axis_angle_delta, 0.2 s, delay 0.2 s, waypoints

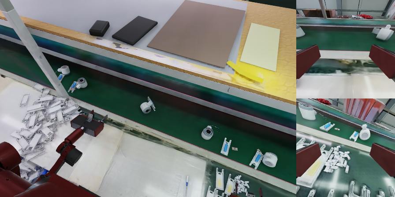R 406 -434 66, 91 -2 -40, 11 -95 29, 92. L 462 426 77, 93 1 -38, 2 -100 2, 92. Camera 84 -66 952, 56 25 -79, 40 -91 0

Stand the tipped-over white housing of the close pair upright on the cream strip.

right position: 6.1 -7.2 1.4; rotation: -0.39 0.57 -0.72 11.2
left position: 0.2 -0.1 0.2; rotation: -0.19 -0.90 -0.39 0.1
